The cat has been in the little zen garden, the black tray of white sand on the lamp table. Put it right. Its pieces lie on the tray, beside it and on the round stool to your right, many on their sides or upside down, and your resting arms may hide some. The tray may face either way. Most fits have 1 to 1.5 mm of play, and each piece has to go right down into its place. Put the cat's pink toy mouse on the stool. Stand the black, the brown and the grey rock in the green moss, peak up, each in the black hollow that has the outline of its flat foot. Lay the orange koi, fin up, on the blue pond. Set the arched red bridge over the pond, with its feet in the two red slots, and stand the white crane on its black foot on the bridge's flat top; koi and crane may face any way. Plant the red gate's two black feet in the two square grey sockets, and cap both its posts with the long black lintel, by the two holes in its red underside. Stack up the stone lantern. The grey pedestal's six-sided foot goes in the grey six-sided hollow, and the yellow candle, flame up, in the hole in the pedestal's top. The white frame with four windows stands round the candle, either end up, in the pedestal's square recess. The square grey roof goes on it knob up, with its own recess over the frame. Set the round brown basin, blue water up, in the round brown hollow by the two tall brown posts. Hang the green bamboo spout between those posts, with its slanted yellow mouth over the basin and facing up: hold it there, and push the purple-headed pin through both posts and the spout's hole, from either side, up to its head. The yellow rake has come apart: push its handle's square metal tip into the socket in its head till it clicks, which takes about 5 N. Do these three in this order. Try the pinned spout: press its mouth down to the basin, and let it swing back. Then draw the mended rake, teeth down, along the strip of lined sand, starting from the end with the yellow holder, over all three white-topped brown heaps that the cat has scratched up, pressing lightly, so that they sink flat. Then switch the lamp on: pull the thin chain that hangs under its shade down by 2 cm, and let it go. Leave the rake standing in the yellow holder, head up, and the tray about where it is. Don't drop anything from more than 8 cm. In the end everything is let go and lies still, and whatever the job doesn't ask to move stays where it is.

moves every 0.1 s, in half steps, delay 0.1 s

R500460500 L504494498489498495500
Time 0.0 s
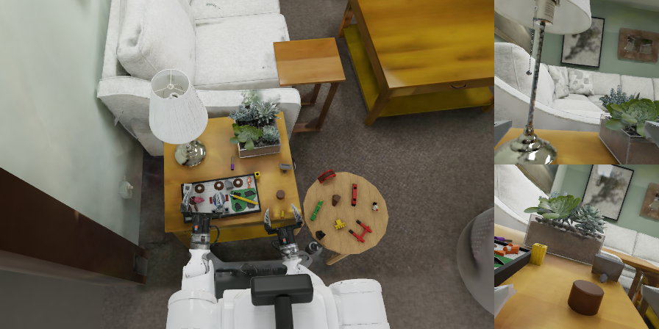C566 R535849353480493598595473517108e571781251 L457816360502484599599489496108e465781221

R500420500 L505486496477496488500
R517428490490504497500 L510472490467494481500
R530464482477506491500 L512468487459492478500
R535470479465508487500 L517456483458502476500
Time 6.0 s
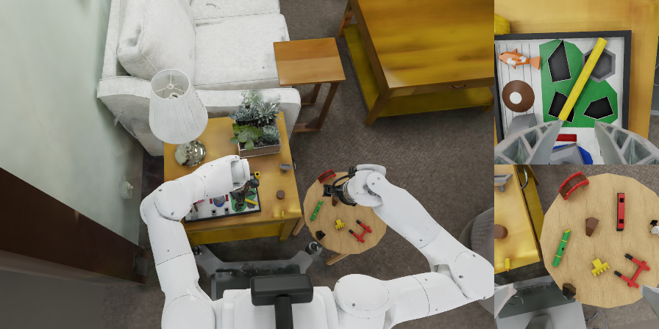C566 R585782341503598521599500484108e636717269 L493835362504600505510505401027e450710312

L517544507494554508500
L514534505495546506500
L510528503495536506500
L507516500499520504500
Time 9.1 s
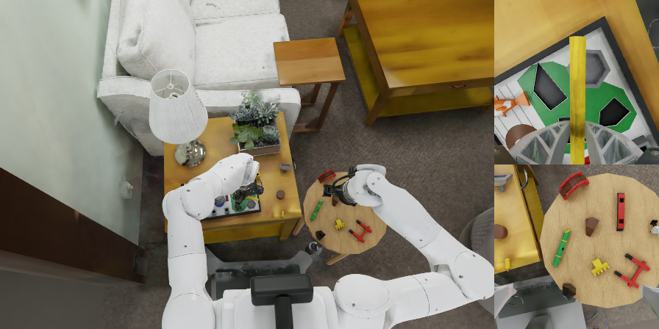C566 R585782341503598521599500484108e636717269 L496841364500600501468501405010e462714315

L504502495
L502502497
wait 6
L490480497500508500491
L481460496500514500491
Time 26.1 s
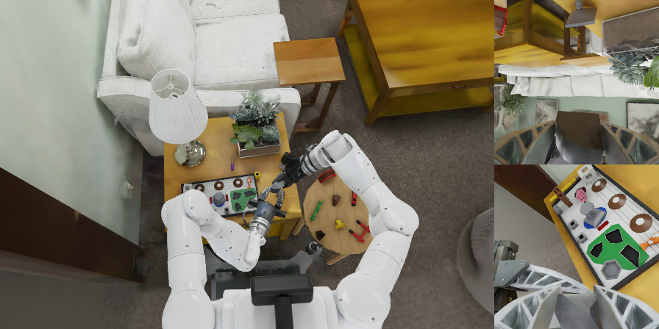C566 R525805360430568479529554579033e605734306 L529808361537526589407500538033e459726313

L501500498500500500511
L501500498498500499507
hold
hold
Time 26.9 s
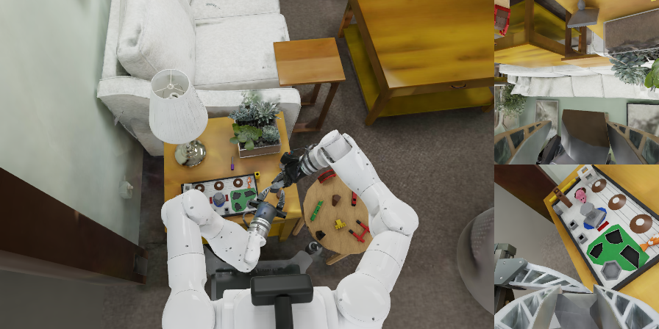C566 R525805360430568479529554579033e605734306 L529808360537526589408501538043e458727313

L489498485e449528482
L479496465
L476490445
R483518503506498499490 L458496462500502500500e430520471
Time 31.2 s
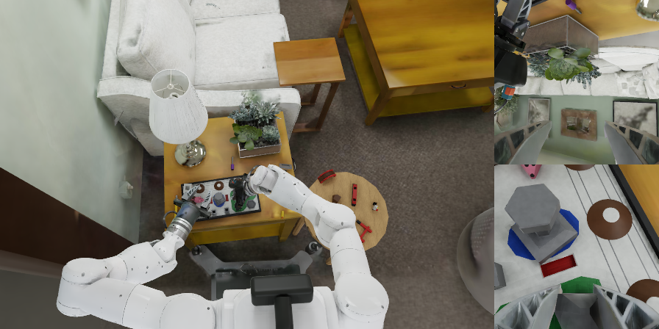C566 R485852367451587510519500598033e569752309 L459802358537526589408501538043e401717262

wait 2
R501502498
R500502500500500503514
R500502500500500503507
R504502501
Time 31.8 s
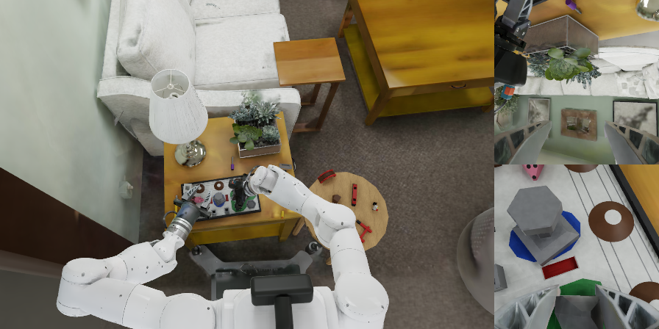C566 R484852367450586509518500598039e569752309 L459802358537526589408501538043e401717262

R505500504
R503498502
R502498504
R502498504
R508490503
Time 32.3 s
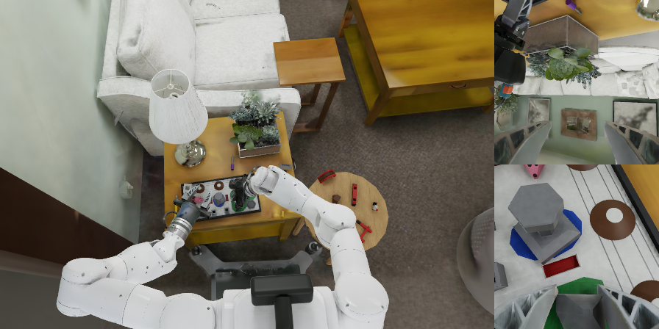C566 R485852367450586510519500598039e570752309 L459802358537526589408501538043e401717262

R510480500
R522466501
R528458503
R548472505502496494500
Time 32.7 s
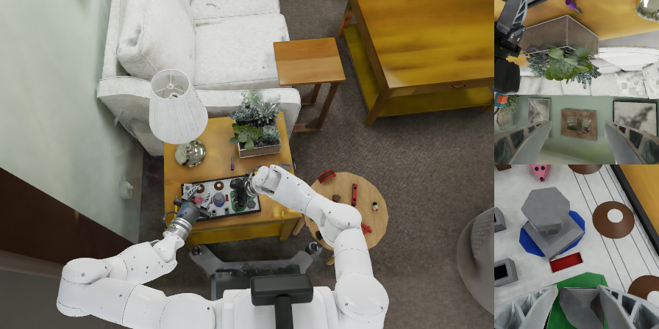C566 R486849366450586509518500598039e573752309 L459802358537526589408501538043e401717262

R565490506505492489500
R598500505509482477500
R620500502512474469500
R631496507514470468500
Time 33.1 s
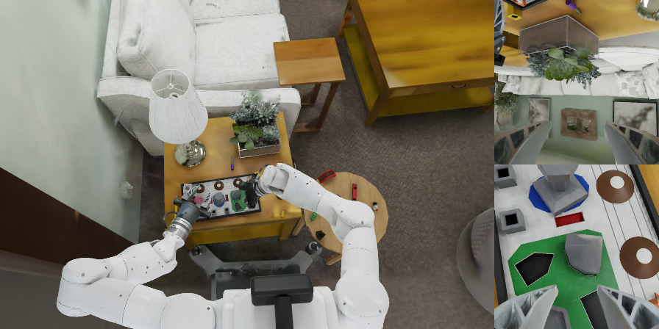C566 R501847364459591508507495600039e583747310 L459802358537526589408501538043e401717262

R634496507514470468500
R636496508515470466506
R632494505515470466506
R631492504514470468506
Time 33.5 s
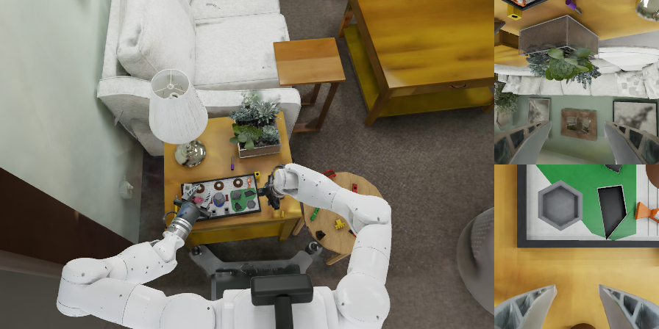C566 R526848364480598509482487597043e593738311 L459802358537526589408501538043e401717262

R631494504514470468500
R631494504514470468500
R630494501514470468500
R630494501514470468500e548476478
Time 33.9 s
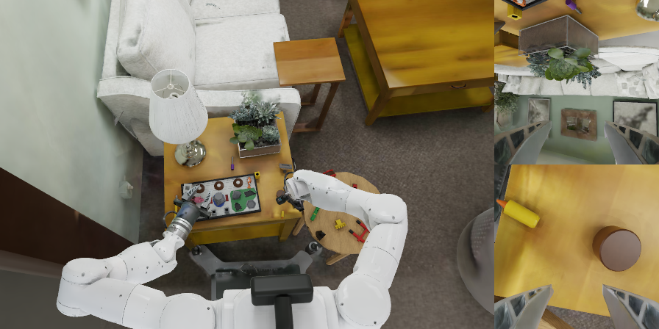C566 R549849363498599515459485590047e601732310 L459802358537526589408501538043e401717262

R630496499514470468500e546480474
R628500495514472468500
R626500493512472467500
R610496499514470468500
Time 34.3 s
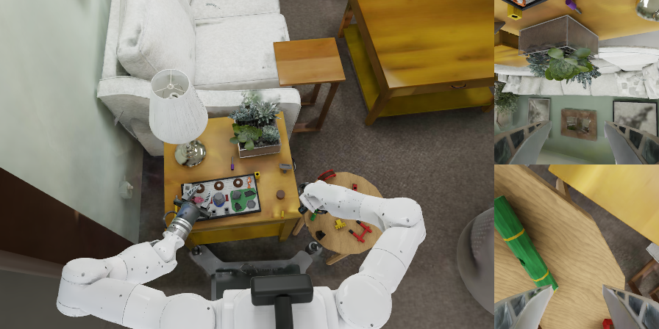C566 R578849362519594528434491575047e610727306 L459802358537526589408501538043e401717262

R594496500512470469500
R568496498509480477500
R549496501506488485500
R523496502505494494500
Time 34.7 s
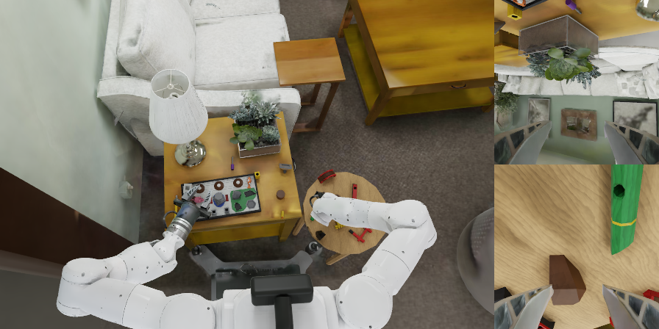C566 R595849362530587539421500561047e614724303 L459802358537526589408501538043e401717262

R509496502
R502496501
R503498502
hold
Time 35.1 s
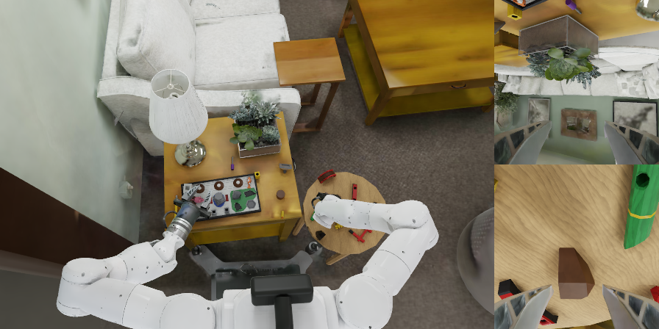C566 R597849362531586541420500559047e614724303 L459802358537526589408501538043e401717262

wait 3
R509518512498500503500
R513538522496498505500
R515540521
R509538512
R501528506
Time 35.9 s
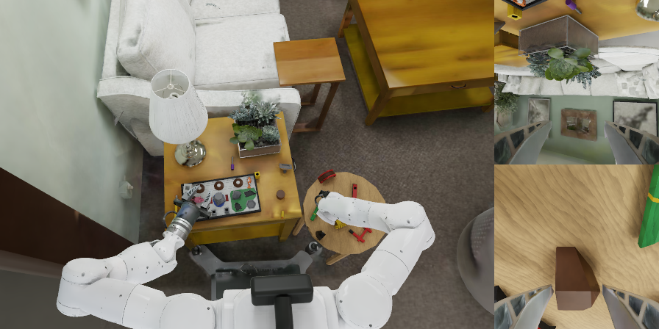C566 R600854366529587541419500559047e613727303 L459802358537526589408501538043e401717262

R498518503
R494508501
R494504501
R494502501499500502476
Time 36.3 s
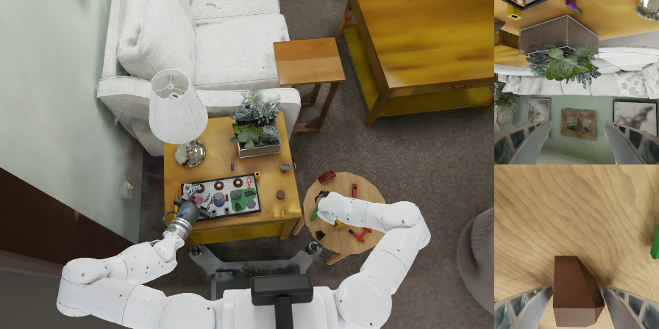C566 R601857367529587540419500559047e611729304 L459802358537526589408501538043e401717262

R494500501499500502476
R494500501500500500486
R496500499500500500490
R496500499500500500490
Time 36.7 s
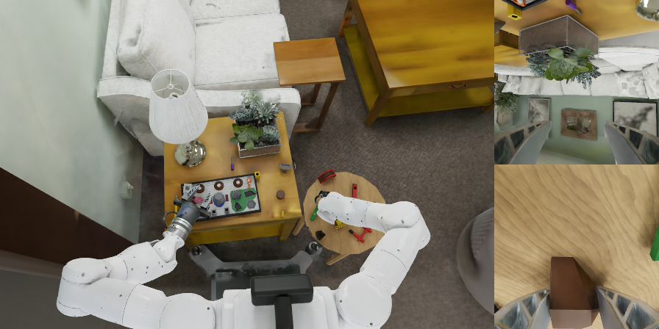C566 R601858367529587540419500559034e611729304 L459802358537526589408501538043e401717262

R497500500499500502490
R496492499
R497484500
R497480500
R500480503
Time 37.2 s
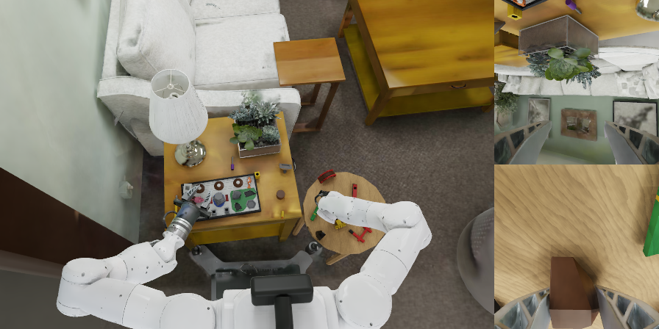C566 R600856367528587540419500559034e612728304 L459802358537526589408501538043e401717262

R500464500
R500450500
R499440504
R501438506
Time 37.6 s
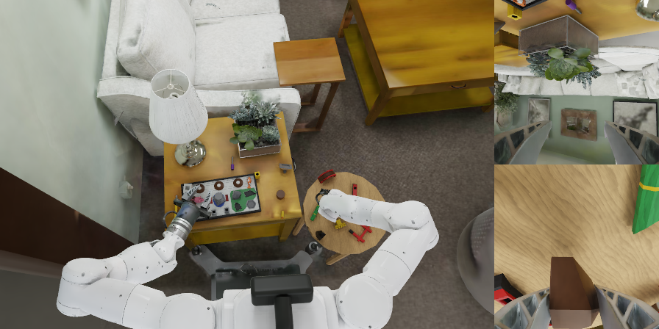C566 R600850366528588539419500559034e614724303 L459802358537526589408501538043e401717262

R501460506
R501484506
hold
hold
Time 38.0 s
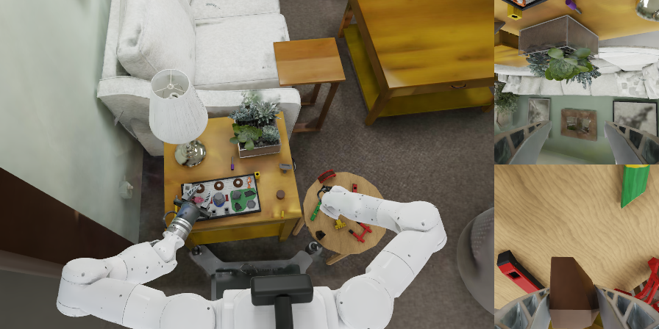C566 R600843367528587540419499559034e618719301 L459802358537526589408501538043e401716262

hold
R482492497499488504490 L513500499488500493500
R465484497499478512490 L527502500476498485500
R446472495499466519490 L548492503468498476500
R434464496498458523490 L559490504458500472500
R425456494498456523490 L571482508458500469500
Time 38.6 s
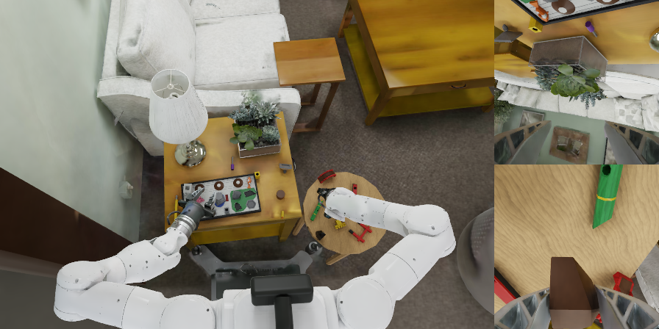C566 R590840365511590542409492541034e621716297 L465805357540540582408520534043e400714260

R422452498498456523490 L578480512459498468500
R417450498498456523490 L586486508458500469500
R418450500499456524490 L587488507457502471500e510494540
R415452497498456526490 L585488505457502471500e514498545
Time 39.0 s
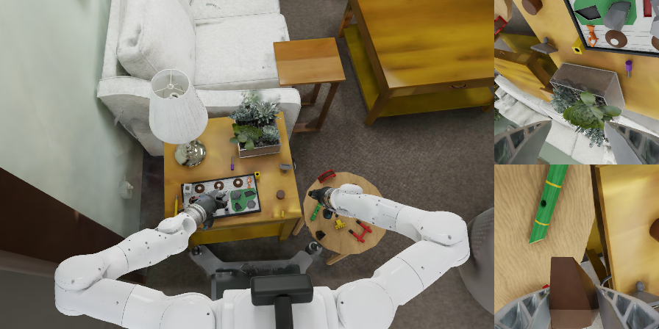C566 R572832363481591537403476509034e626711292 L480804357549556567416550520043e401712264

R421456496498456523490 L582492506455500470500
R418454500498454523490 L584496504455502470500
R413454501498454523490e486504519 L582494506457502471500
R412454502498454523490e479508529 L575498506456500472500
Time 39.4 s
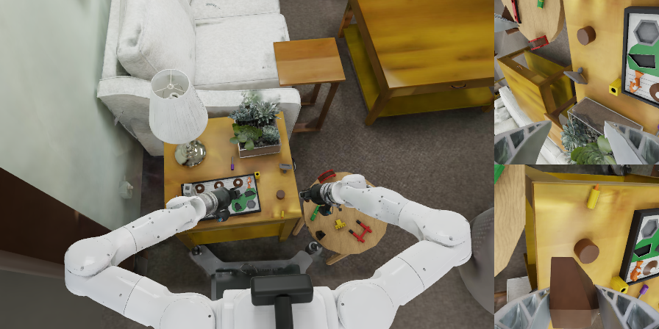C566 R557824360457587526410461482034e626709292 L494803357561562549428569501043e404711273

R412462492498454523490 L574500504456500472500
R418468490496454522490 L566500504456500472500
R419466492496452522490 L559502504454500471500e536530549
R431472496496452522490 L548502505454498471500e537536544
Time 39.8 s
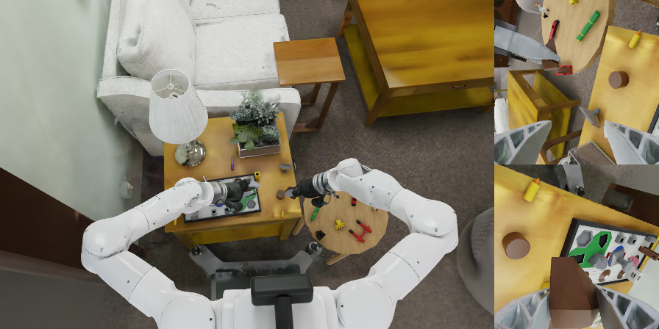C566 R538814359436576503432444453034e619711300 L510803357575560526447580471043e413712286

R439476495496452522490 L540506502454498471500
R454486498499460519490 L530508500462500477500
R464494496498468513490 L523508502470500483500
R479502495498484506490 L514506501484500491500
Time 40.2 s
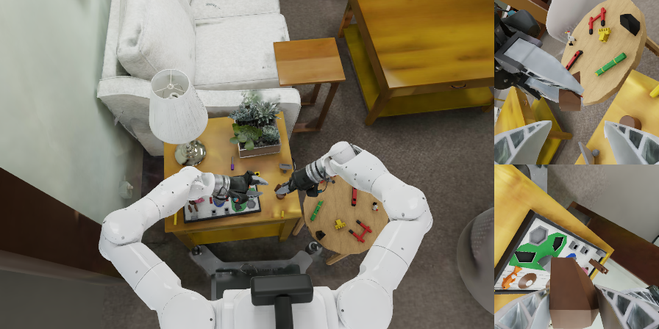C566 R528808358427566481458435437034e607714310 L518802358586550511463576447043e419718294

R487504498 L506506499
R496502499
hold
hold
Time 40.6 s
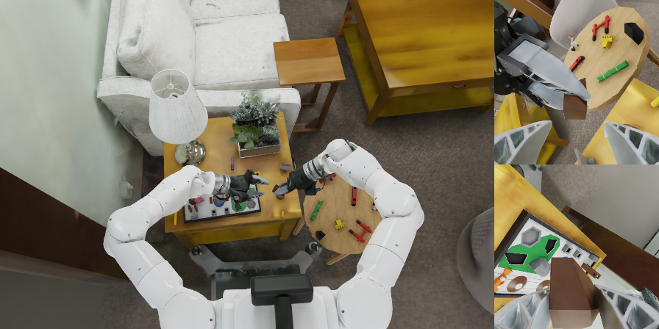C566 R527809358427565477461434436034e603716312 L519803358587548509465574443043e421720296

R496500499
R496500499
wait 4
L512504501
L523510502501500498500
L530514502502502497500
L529518501
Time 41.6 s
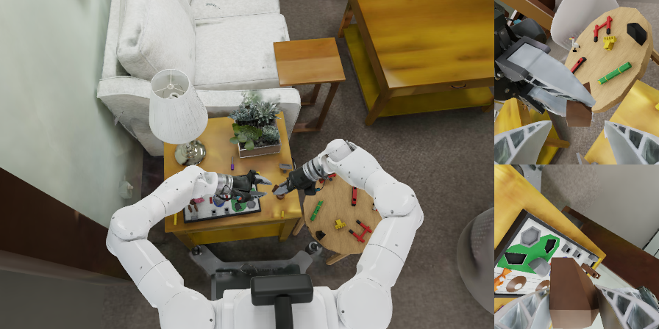C566 R526809358427564477462434436034e603716313 L522804358588547508465575444043e423721297

L530518502
L530518502
L523514502
L516510502
